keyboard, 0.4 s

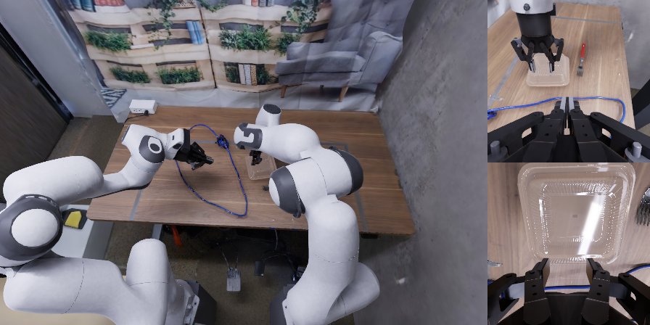R 38 1001 692, -20 98 -1, 15 2 -99, 46. L -148 861 585, 76 64 10, 14 0 -99, 1. Camera 1096, 0 83 55, 100 1 0

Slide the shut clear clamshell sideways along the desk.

R> a29 f20 s2 l3 z9 L> x1
